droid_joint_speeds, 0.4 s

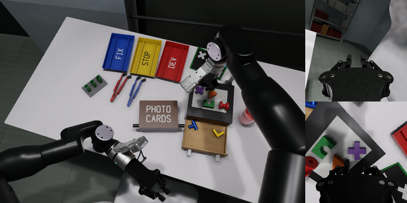R joints 94 7 -117 -38 17 -23 70, 564 -127 100, 0 -1 -100, 67 74 -1, 26. L joints -20 53 60 -115 -52 14 -59, 131 -48 167, -44 -90 -1, -80 39 46, 20. Camera 151 -11 855, 36 9 -93, 24 -97 0

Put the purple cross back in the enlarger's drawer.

[-0.10, -0.07, -0.03, 0.11, -0.03, -0.03, -0.06, 0.63, 0.00, 0.00, 0.00, 0.00, 0.00, 0.00, 0.00, 0.71]
